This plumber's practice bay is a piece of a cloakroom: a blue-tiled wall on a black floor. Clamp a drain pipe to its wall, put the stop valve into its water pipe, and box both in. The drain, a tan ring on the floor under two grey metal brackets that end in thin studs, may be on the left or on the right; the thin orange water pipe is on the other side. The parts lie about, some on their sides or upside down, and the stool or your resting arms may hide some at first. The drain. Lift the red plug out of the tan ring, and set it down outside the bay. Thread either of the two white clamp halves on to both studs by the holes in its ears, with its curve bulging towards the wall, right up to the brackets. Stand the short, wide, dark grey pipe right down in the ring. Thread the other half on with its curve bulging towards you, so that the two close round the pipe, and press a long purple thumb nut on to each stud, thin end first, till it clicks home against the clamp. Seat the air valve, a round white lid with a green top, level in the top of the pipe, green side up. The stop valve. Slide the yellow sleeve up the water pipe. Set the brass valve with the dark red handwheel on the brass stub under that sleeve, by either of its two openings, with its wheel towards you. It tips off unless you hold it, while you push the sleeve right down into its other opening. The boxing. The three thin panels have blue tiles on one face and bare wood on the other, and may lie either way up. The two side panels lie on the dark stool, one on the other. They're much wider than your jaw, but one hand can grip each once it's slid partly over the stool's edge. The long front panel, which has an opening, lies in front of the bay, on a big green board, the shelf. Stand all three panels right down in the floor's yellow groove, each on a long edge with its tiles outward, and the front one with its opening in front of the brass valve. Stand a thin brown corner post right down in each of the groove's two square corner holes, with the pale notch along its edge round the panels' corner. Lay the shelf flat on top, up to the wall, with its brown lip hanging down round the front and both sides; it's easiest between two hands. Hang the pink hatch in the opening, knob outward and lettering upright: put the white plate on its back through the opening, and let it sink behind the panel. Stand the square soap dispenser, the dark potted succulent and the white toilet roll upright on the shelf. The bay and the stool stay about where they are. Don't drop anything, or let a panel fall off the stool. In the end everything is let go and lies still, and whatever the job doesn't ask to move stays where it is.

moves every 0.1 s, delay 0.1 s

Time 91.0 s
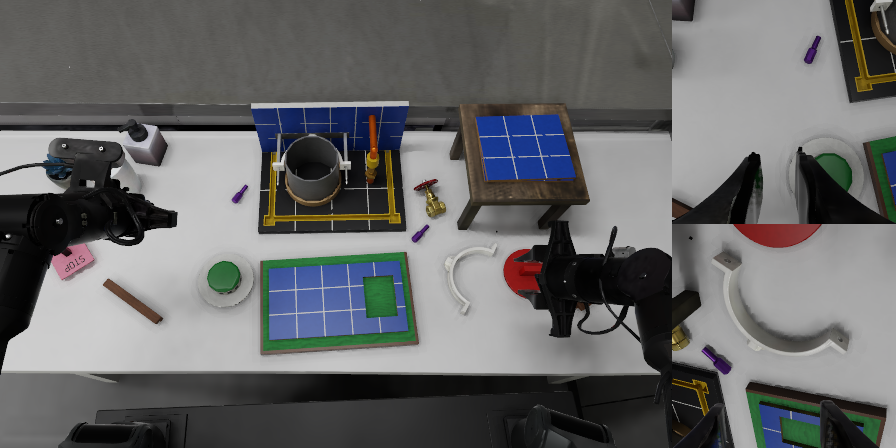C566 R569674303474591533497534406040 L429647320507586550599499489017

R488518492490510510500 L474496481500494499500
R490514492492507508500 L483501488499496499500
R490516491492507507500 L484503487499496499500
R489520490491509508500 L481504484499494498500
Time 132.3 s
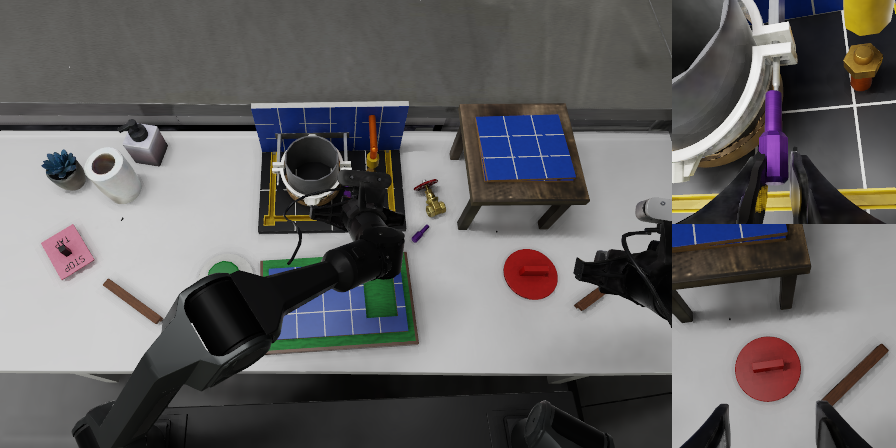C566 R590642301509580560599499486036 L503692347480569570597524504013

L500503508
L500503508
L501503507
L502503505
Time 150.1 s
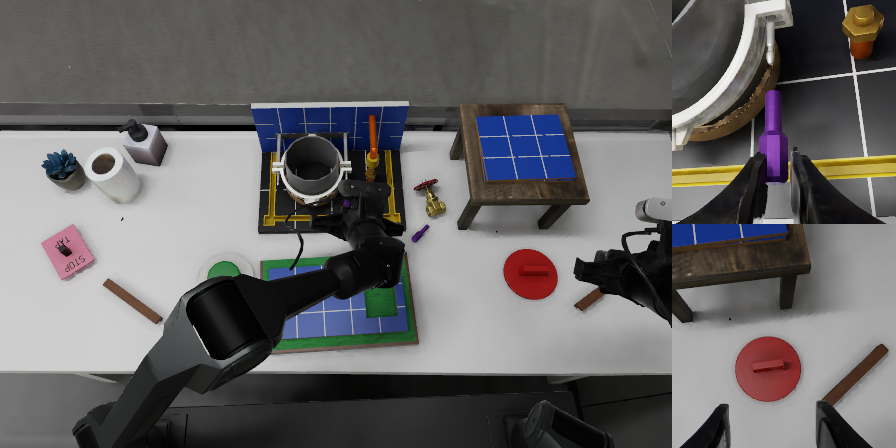C566 R590642301509580560599499486036 L503695344480570568597525503013

L499497501
hold
hold
hold
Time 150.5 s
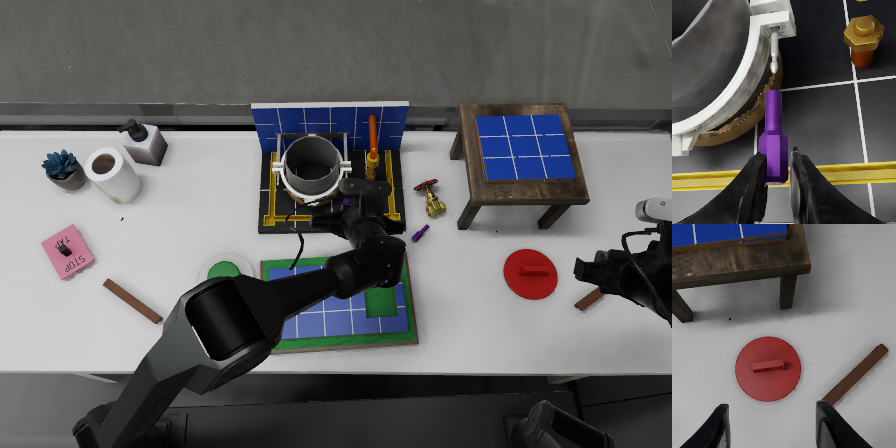C566 R590642301509580560599499486036 L503694344479569569597525503013

hold
L500499503
L500499506
L499500508499501500490
L498502506
L497504504
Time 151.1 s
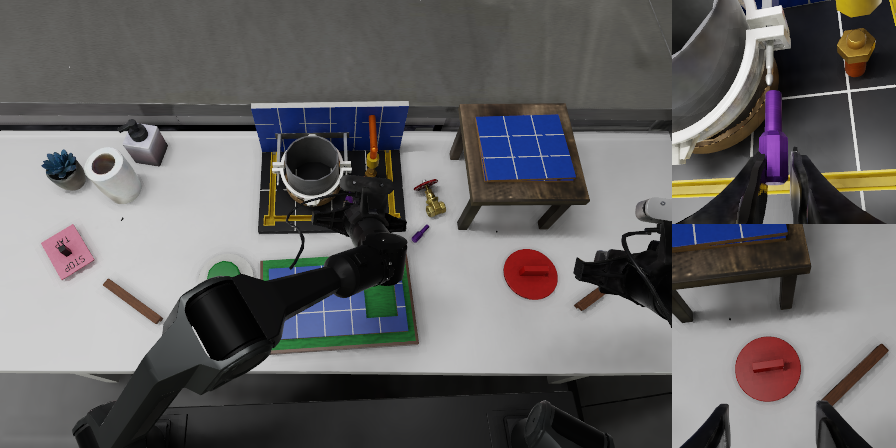C566 R590642301509580560599499486036 L504693345480569570597524503013

L498505504
L498505504
L498505505
L499506505
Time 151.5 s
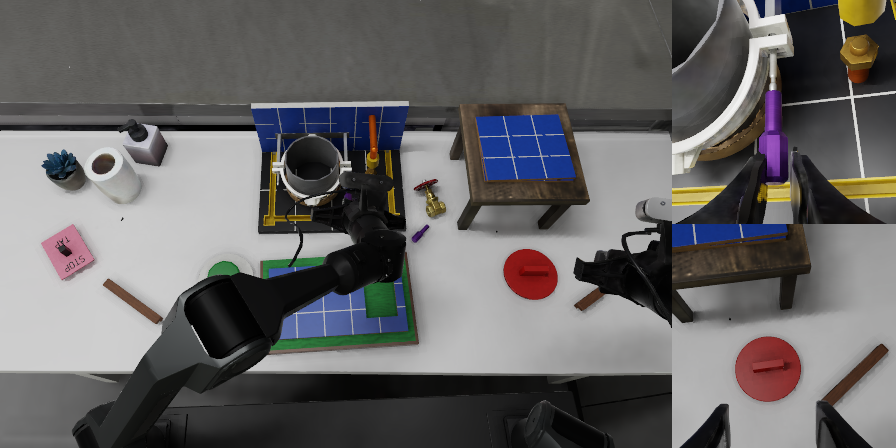C566 R590642301509580560599499486036 L503692346480569570597525503013

L500506505
L500506505
L499506506
L500506507
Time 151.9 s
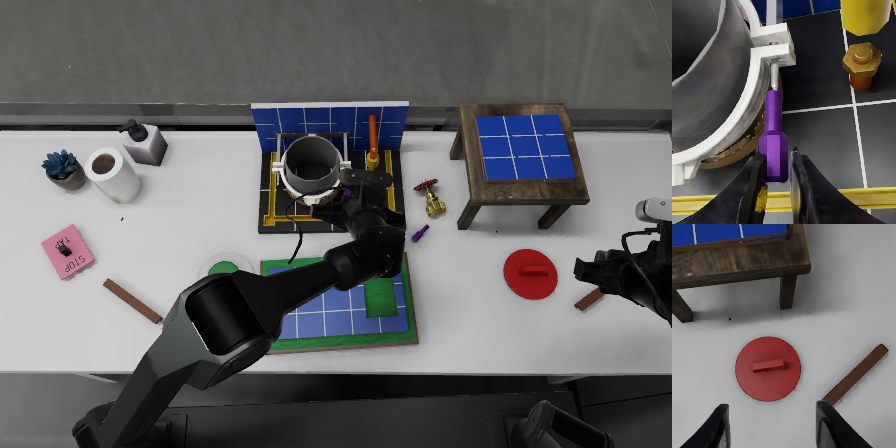C566 R590642301509580560599499486036 L503692348480569570597525503013

L500506507
L500506508
L500506507
L500506506
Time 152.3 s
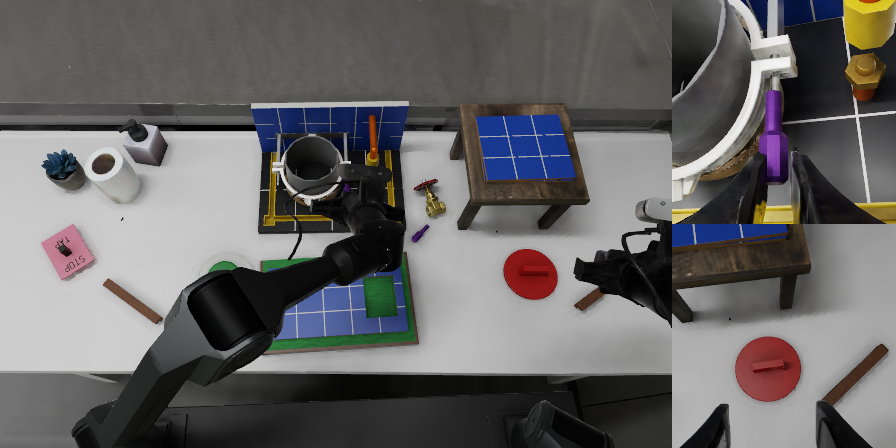C566 R590642301509580560599499486036 L503692350480569570597526503013

L500506504
L500506502
L501506501
L501506501
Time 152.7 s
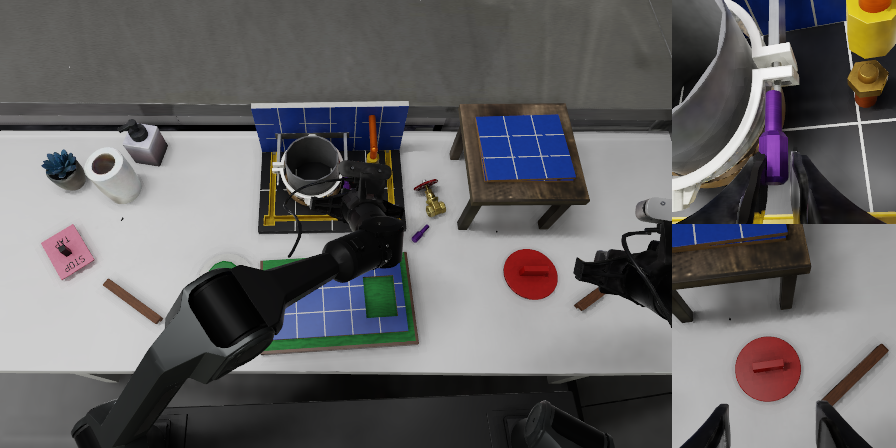C566 R590642301509580560599499486036 L503692351480569570597526503013

L501506501
L501506501
L500506500
L500506500
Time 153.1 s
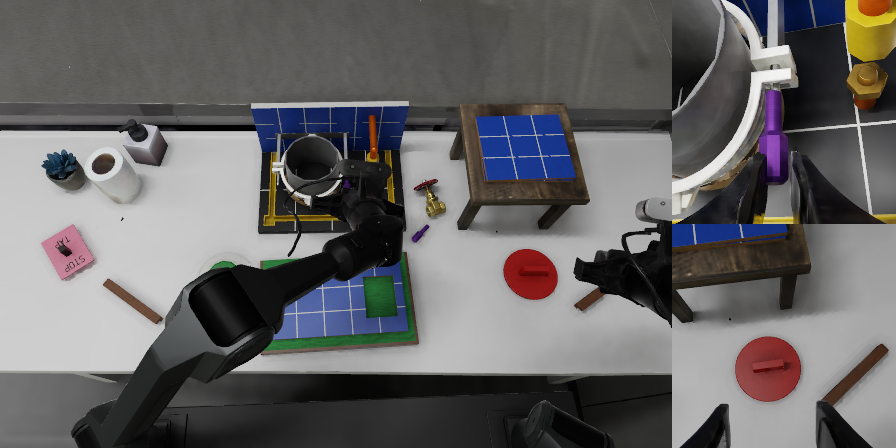C566 R590642301509580560599499486036 L503692351480569569597525503013

L500505499
L500505499
L500505499
L500505499
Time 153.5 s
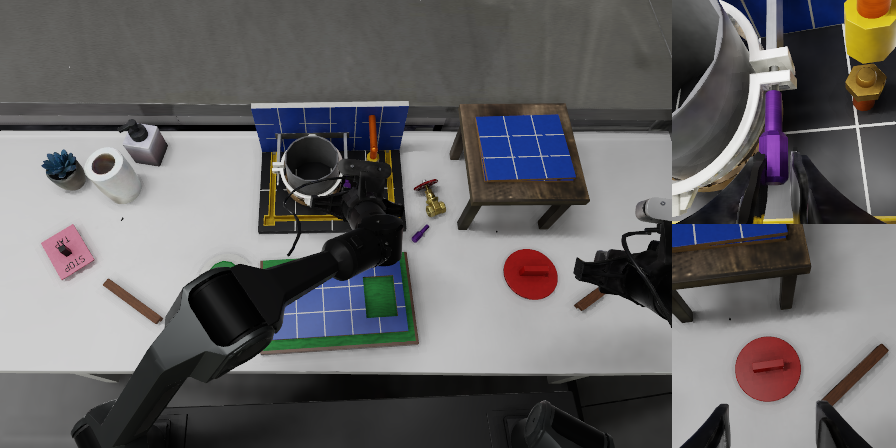C566 R590642301509580560599499486036 L503692352480569570597525502013

L500504493
L501503488
L501503487
L499503485
L499504484
L500504483
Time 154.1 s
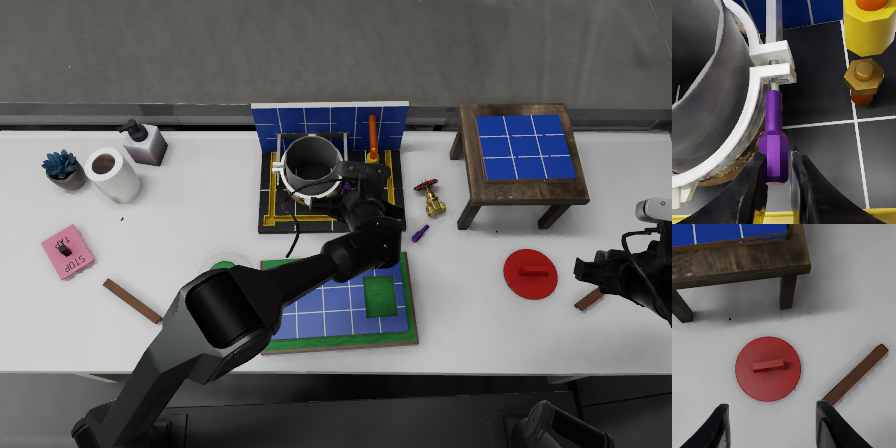C566 R590642301509580560599499486036 L503692350481569569597524502013

L500505483
L499505483
L499505484
L498504488
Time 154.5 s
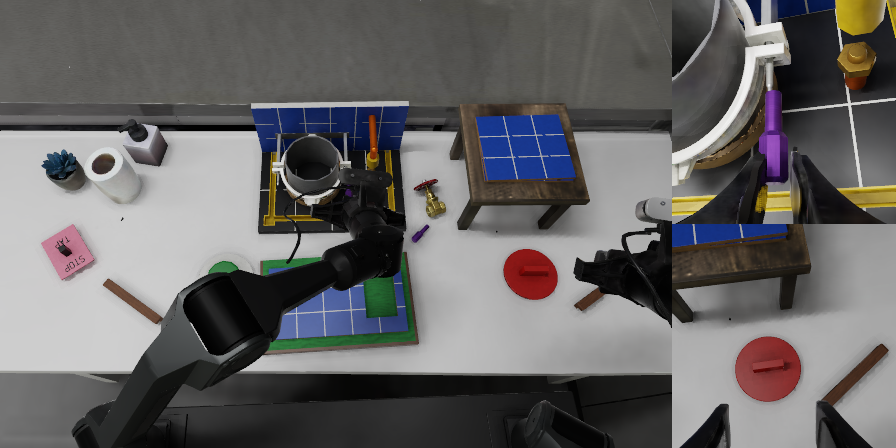C566 R590642301509580560599499486036 L503693347482570569597524501013

L497500493
L500494496
L501492497
L501492497
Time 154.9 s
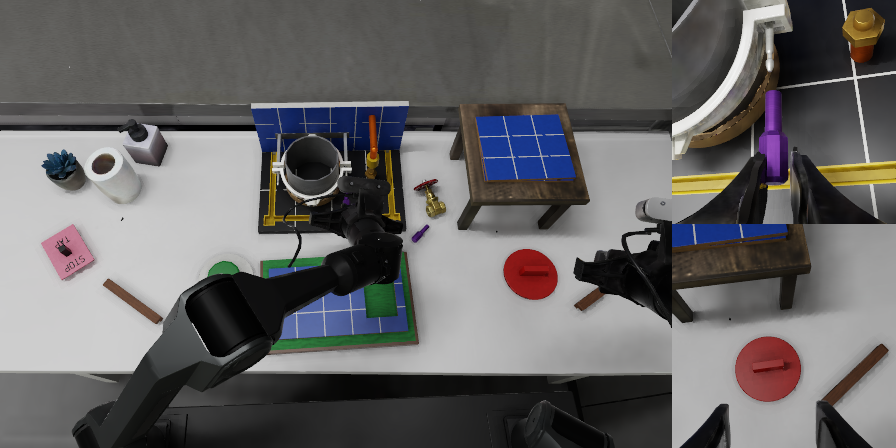C566 R590642301509580560599499486036 L502696345480571568597526501013

L501492497
L500492498
L499492499
L498493501
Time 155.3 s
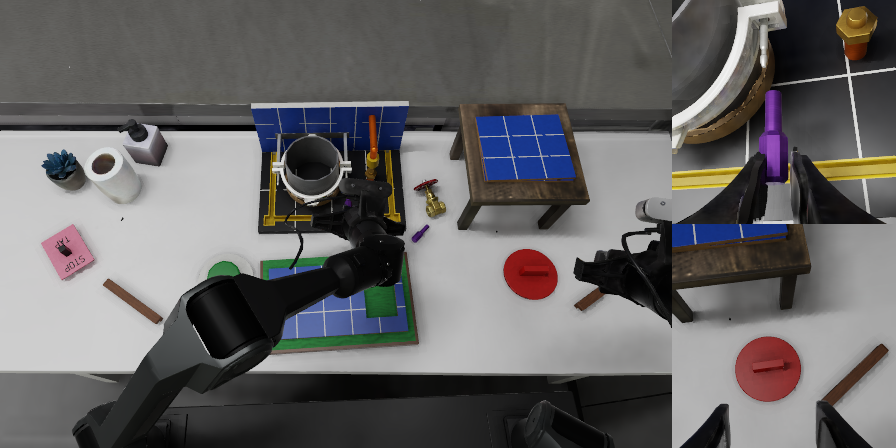C566 R590642301509580560599499486036 L503695344481571568597525502013

L498495501
L499497501
hold
hold
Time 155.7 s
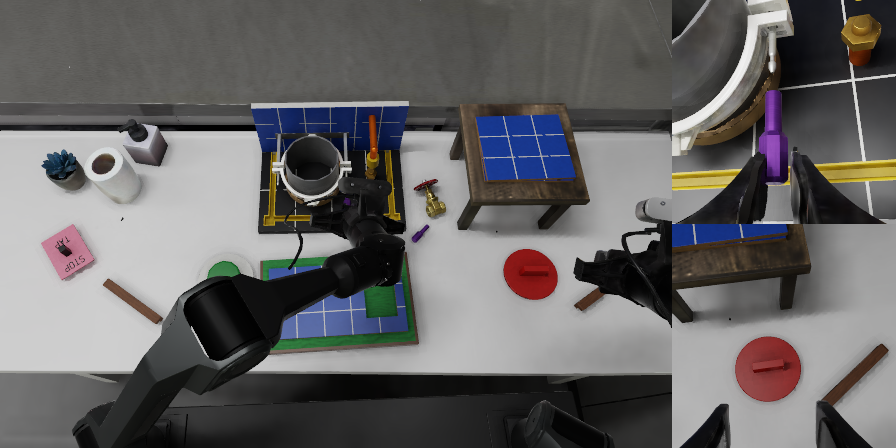C566 R590642301509580560599499486036 L503694344480570568597525503013

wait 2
L500500503
L500499506
L500499508
L500500507
L500501505
